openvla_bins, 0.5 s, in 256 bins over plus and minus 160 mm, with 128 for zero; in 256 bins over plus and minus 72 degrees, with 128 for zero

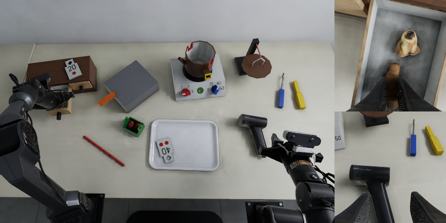R 354 85 695, 13 -46 88, 99 12 -8, 45. L -430 -28 896, -7 15 99, 95 -30 12, 14. Camera 855, -3 -41 -91

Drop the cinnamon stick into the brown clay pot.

128 128 128 128 128 128 120 134 109 97 129 128 130 29
